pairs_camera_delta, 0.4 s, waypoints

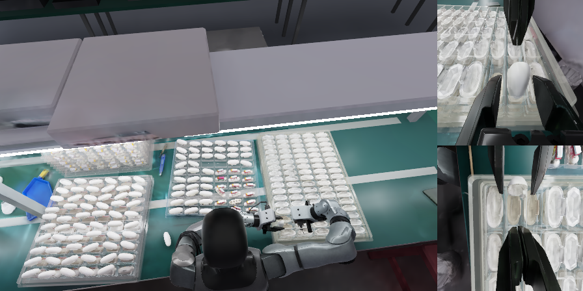R 317 309 929, -41 53 74, -3 -82 57, 0. L 259 324 948, 96 17 21, -2 81 -59, 35. Camera 1079, -3 -57 -82

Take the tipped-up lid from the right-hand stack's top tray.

R: position x=+0 y=+0 z=+0 rotation rx=+0.1 ry=+0.1 rz=-0.2 | L: position x=-1 y=+2 z=+1 rotation rx=-0.2 ry=-0.5 rz=+0.5 grip=+1
